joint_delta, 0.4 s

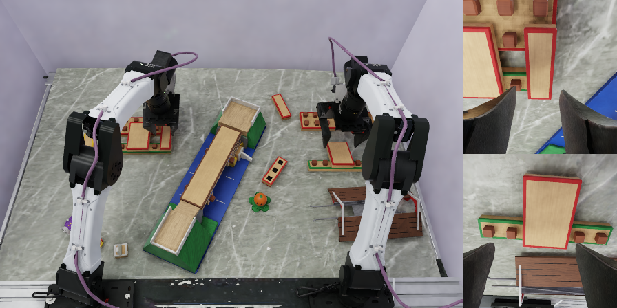R joints -5 124 105 -68 -1 -7, 401 -337 78, 7 2 -100, 5 -100 -1, 86. L joints -19 132 115 -62 -3 -17, 451 163 65, 23 -1 -97, -1 -100 1, 46. Camera -189 9 974, 52 -4 -85, -2 -100 3

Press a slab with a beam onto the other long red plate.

R487530509494507515501 L498483508491500498501
